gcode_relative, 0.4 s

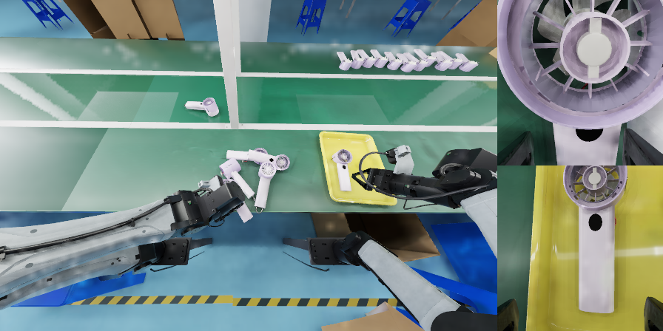R 226 -394 114, 53 16 -83, -2 -98 -20, 76. L 160 59 29, 33 -30 -89, 46 -77 43, 56. Camera 52 12 550, 44 -1 -90, 0 -100 2

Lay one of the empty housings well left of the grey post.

T1 G91 G1 X0.0 Y0.0 Z0.0 A0.0 B0.0 C0.0 S76.6
T2 G91 G1 X-0.1 Y0.3 Z0.4 A0.1 B0.1 C0.0 S0.0
